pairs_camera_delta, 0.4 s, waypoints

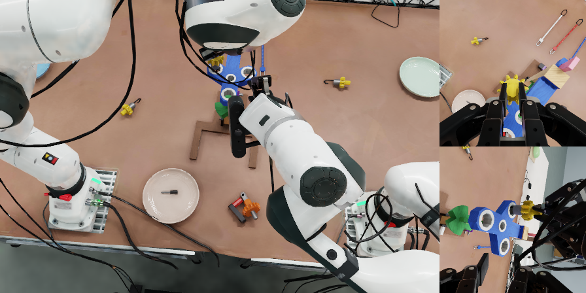R 78 -129 755, -21 -54 82, -8 -82 -56, 37. L -8 -232 797, -30 -3 95, 84 -48 24, 18. Camera 1153, 1 -39 -92

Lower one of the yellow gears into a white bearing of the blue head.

R: position x=+0 y=+0 z=+0 rotation rx=+0.1 ry=+0.0 rz=+0.0 grip=-1 | L: position x=+1 y=+1 z=+0 rotation rx=-0.2 ry=+0.0 rz=+0.3 grip=-17
